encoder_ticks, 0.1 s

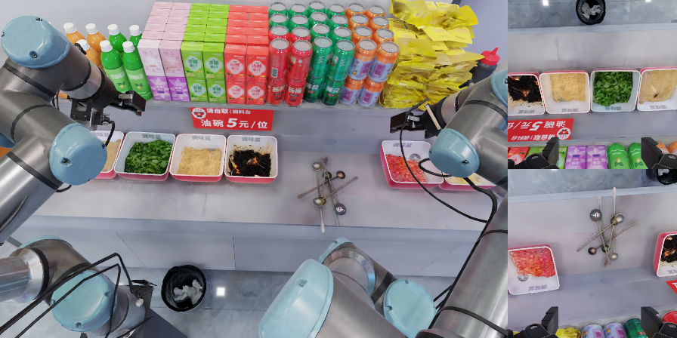R joints 49 -123 121 -107 -69 -33, 401 -397 450, 46 7 -88, 6 99 11, 88. L joints 56 -123 115 -104 -77 -29, 398 319 493, 44 -1 -90, 4 100 1, 88. Camera -132 1 1052, 56 -1 -83, 2 -100 3
2601,645,3430,832,1264,1675,88,2690,648,3357,860,1175,1724,88

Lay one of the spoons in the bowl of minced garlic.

2608,663,3459,795,1271,1699,88,2654,667,3361,855,1186,1692,88
